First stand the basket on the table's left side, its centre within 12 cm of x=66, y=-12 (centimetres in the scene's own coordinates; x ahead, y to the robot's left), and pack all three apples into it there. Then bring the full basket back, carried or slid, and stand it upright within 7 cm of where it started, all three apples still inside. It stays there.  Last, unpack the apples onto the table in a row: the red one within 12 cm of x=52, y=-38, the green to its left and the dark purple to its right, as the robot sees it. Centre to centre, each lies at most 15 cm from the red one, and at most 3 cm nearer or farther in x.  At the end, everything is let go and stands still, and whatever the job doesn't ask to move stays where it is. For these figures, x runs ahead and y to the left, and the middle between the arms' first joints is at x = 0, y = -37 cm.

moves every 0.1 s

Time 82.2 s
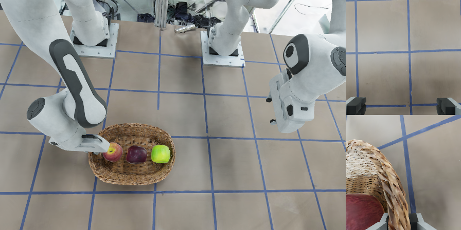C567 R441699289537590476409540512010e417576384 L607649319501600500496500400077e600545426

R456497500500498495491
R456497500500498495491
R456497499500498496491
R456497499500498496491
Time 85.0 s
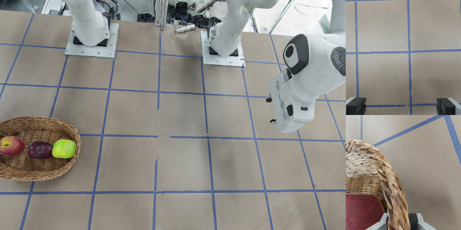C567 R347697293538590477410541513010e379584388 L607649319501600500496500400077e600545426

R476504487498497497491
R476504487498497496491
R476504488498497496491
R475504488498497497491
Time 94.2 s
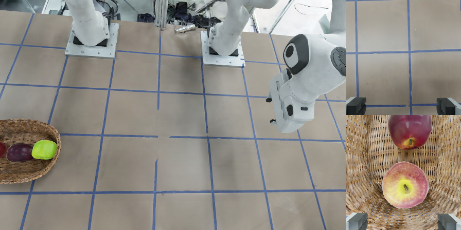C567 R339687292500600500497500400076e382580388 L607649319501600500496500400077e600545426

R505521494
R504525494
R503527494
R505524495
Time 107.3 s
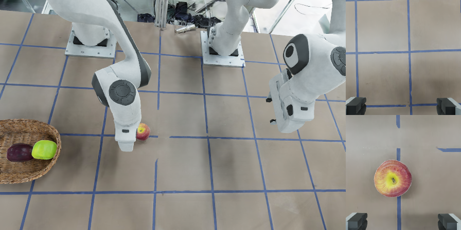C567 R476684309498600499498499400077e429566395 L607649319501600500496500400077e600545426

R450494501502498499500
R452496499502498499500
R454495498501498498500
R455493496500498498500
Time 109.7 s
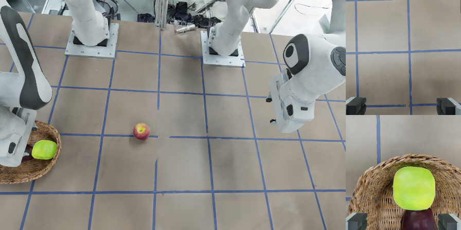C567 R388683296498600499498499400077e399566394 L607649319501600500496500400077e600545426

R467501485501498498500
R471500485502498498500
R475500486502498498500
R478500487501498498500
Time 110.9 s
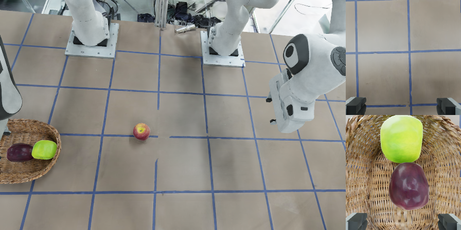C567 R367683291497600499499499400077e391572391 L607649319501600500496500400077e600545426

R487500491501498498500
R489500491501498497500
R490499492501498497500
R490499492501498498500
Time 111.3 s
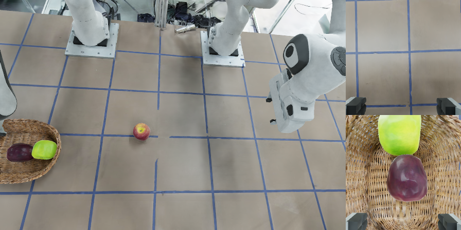C567 R364684290498600500499499400077e390573390 L607649319501600500496500400077e600545426

R490499492501498498500
R490499492501498498500
R492499492501498498500
R495499493501498498500
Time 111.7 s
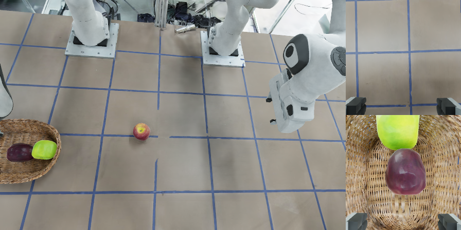C567 R361684290498600500499500400077e389574390 L607649319501600500496500400077e600545426

R497499494501498498500
R499499494501498498500
R499498495501498498500
R499498495501498498500
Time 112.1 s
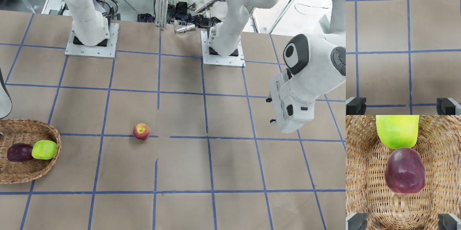C567 R361684289498600500499500400077e388575390 L607649319501600500496500400077e600545426

R499498495
R499499496
R500500498
hold
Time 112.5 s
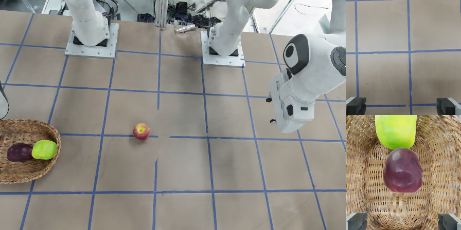C567 R361683288499600500500500400077e388576389 L607649319501600500496500400077e600545426

hold
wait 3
R504503499
R508507499
R513511499
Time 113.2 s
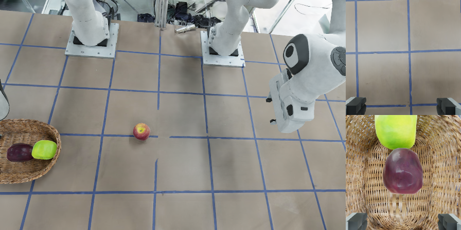C567 R361684288500600501501501400077e388576389 L607649319501600500496500400077e600545426

R516515498
R516517498
R514518498
R509519497498502501500
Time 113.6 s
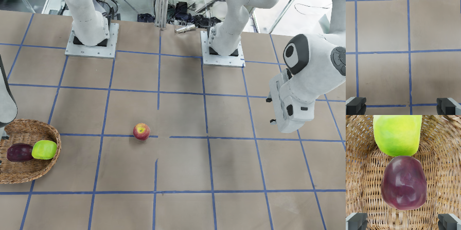C567 R365689288501600503503503400077e389578387 L607649319501600500496500400077e600545426

R506520497497503501500
R504521497497503501500
R504521497497503501500
R506518497497503502500
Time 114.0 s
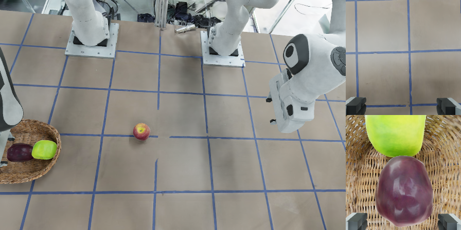C567 R367694288501600503503503400077e389580385 L607649319501600500496500400077e600545426

R508515498497502502500
R510511498497502502500
R510508498498502502500
R507504499498503502500
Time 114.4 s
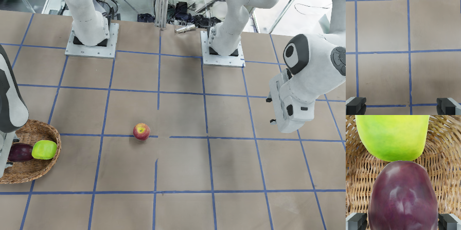C567 R369697288502600503503503400077e389582384 L607649319501600500496500400077e600545426

R508503499497503502500
R508502499497503502500
R510503500497502502500
R512503501498502502500
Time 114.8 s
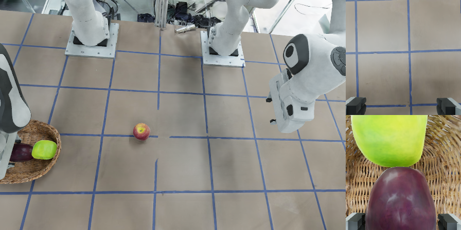C567 R371698288502600503502503400077e390582384 L607649319501600500496500400077e600545426

R510503502498502502500
R507503502498502502500
R504502502497502502500
R502502503497503502500
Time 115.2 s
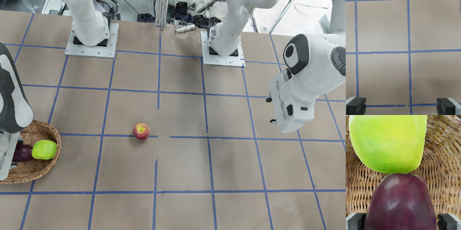C567 R372698288502600503503503400077e391582384 L607649319501600500496500400077e600545426

R502502503497503502500
R502502503498502502500
R502501503498502502500
R501499503
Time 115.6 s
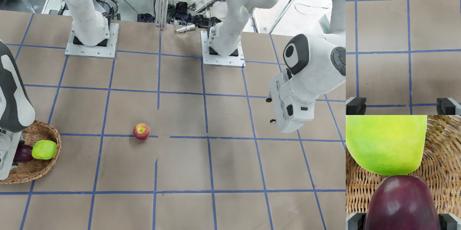C567 R373699288501600501500501400077e391582384 L607649319501600500496500400077e600545426

R500498502
R500496502
R499495502
R499495502
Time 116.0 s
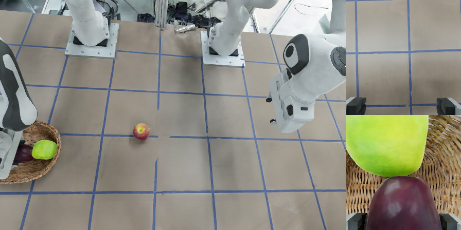C567 R373699288500600500500500400077e391582384 L607649319501600500496500400077e600545426

R499497501
hold
hold
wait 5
R500501499501499500495
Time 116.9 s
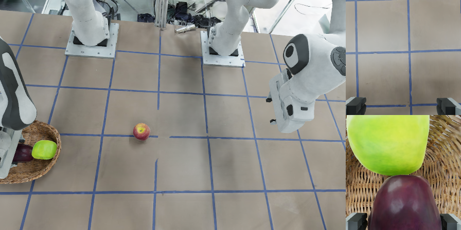C567 R373698288500600500500500400076e391581384 L607649319501600500496500400077e600545426

R501501499501499500495
R501501499501499500493
R500501499501500500493
R500501499501500500495
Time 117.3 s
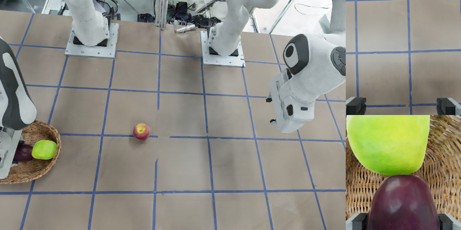C567 R373698288499600500500500400070e391581384 L607649319501600500496500400077e600545426

R500501499501500500493
R500501499500500500495
R500501499500500500495
R500498499500500500506
R500494499
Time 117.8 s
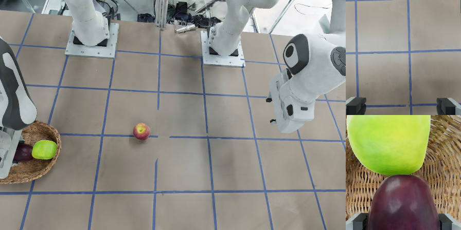C567 R373698289499600500500500400069e391580385 L607649319501600500496500400077e600545426

R501476499
R501457499
R509438502
R517425505
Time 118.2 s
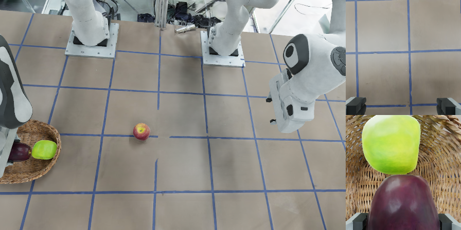C567 R373689287498600501501501400069e393577387 L607649319501600500496500400077e600545426

R530436511
R540452518
R547474524
R550490527
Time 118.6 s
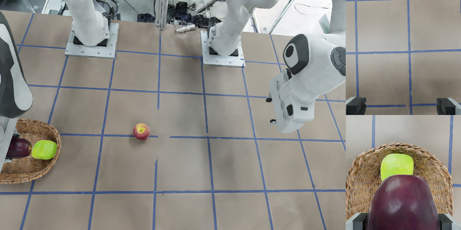C567 R383675288498600501502501400069e397568392 L607649319501600500496500400077e600545426

R550499527
R548502526
R547501523498501498500
R546501522497501498500
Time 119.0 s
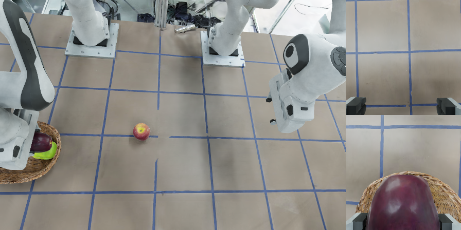C567 R398677294499600504502504400069e402565394 L607649319501600500496500400077e600545426

R546500522497502499500
R546500521496502499500
R546499521496501499500
R546499521496501499500
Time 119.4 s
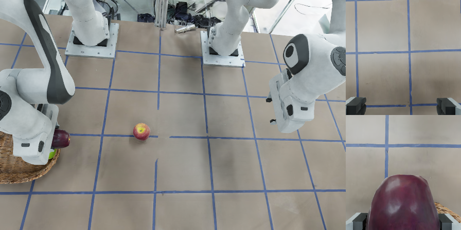C567 R413678298499600504502504400069e407563396 L607649319501600500496500400077e600545426

R545499521496501499500
R544500521496501499500
R544500521496501500500
R544500520497501500500
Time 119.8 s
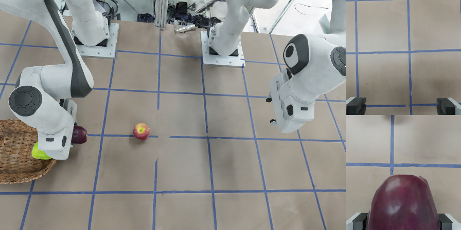C567 R427680303499600504501504400069e411562397 L607649319501600500496500400077e600545426

R544500520497501500500
R544500519496501499500
R543501519496501499500
R543501519496501499500
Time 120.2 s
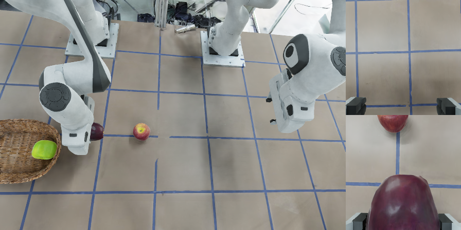C567 R442681307499600504501504400069e416561397 L607649319501600500496500400077e600545426

R539503518496501500500
R536505516496501499500
R530510514496501499500
R525514512497501499500
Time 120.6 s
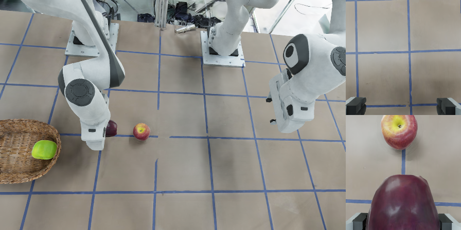C567 R453683311498600503501503400069e420561398 L607649319501600500496500400077e600545426

R519517508497501499500
R515519505497501498500
R511520503497501498500
R509521502497501498500
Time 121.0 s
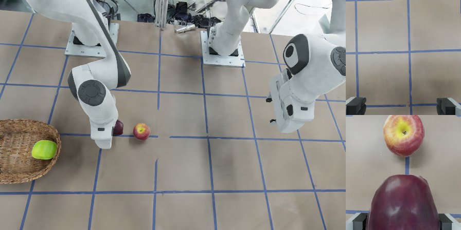C567 R458688313498600503501503400069e422563396 L607649319501600500496500400077e600545426

R507521501497501498500
R506521500497501498500
R505522499497501498500
R504522498497501498500
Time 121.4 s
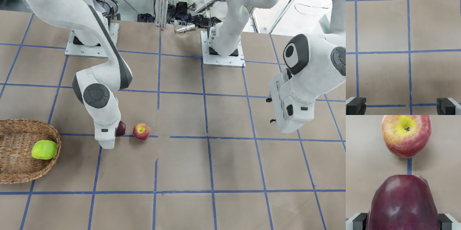C567 R459693315498600503501503400069e423566393 L607649319501600500496500400077e600545426

R504520497497501499500
R503518496497501499500
R503515495496501498500
R503513494496500498500
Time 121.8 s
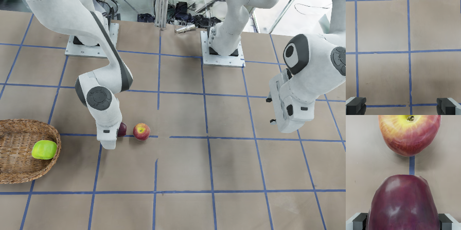C567 R459698315498600503501503400069e424568391 L607649319501600500496500400077e600545426

R503512494497500498500
R503511494497501498500
R503511493497501498500
R503512493497501498500
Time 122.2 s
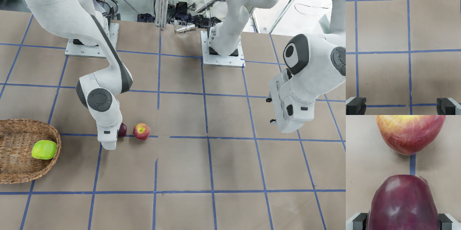C567 R459701315498600504501504400069e424570390 L607649319501600500496500400077e600545426

R503510493497501498500
R503507493496501498500
R503504494496501498500
R503502494496501499500
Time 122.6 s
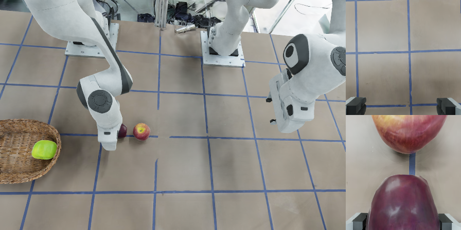C567 R459703315498600503501503400069e424571389 L607649319501600500496500400077e600545426

R503502494497501499500
R503502495497501499500
R503502496
R501502497
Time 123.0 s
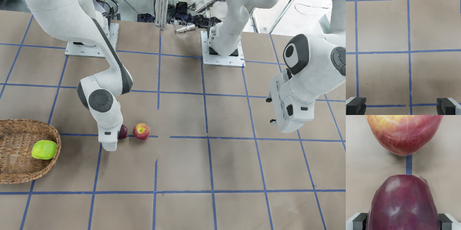C567 R460703314499600501500501400069e424571389 L607649319501600500496500400077e600545426

R500501498
hold
hold
R500500500500500500514
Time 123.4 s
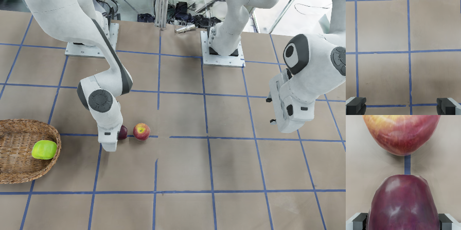C567 R460703314499600500500500400070e424571389 L607649319501600500496500400077e600545426

R500500500500500500510
R500500501500500500508
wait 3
R500491501
R500483501
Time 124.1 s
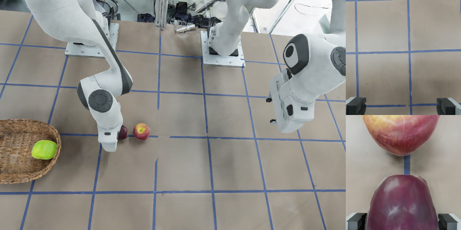C567 R460703313499600500500500400077e424571389 L607649319501600500496500400077e600545426

R498460500
R496438501
R483434499
R470438500
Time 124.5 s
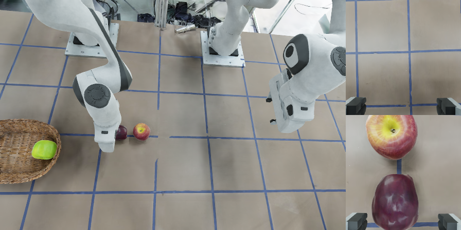C567 R459691310498600497499497400077e423566393 L607649319501600500496500400077e600545426

R457457500504499499500
R451476501504499499500
R450490502505499498500
R452496502505499498500
